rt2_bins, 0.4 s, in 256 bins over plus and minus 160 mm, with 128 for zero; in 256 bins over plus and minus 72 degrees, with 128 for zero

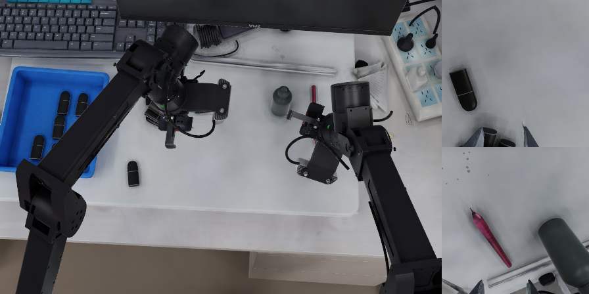R 436 -183 73, 47 21 -86, 13 94 31, 31. L 416 64 81, 3 -28 -96, -100 2 -3, 29. Camera -1 -39 1110, 33 3 -94, 10 -99 0

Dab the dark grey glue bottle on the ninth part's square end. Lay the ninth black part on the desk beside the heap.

0 128 128 127 160 159 60 164 106 153 125 134 127 97 171
